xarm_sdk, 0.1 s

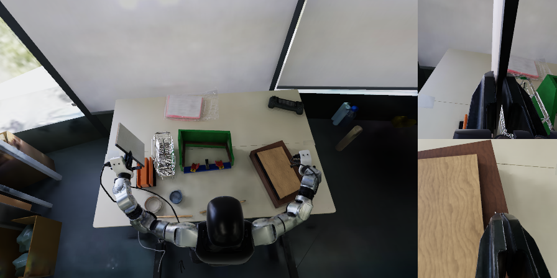R 353 -388 104, 74 10 -67, 13 -99 -1, 0. L 334 388 299, 99 4 -13, 6 -99 15, 6. Camera -99 42 1175, 49 0 -87, -3 -100 -2
right.set_servo_cartesian([353.3, -387.9, 103.5, -179.3, -48.0, 7.1])
right.set_gripper_position(0)
left.set_servo_cartesian([334.4, 387.9, 299.0, 130.5, -78.4, 52.1])
left.set_gripper_position(62)

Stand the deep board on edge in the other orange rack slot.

left.set_servo_cartesian([326.2, 401.3, 269.9, 157.7, -78.0, 27.1])
left.set_gripper_position(0)
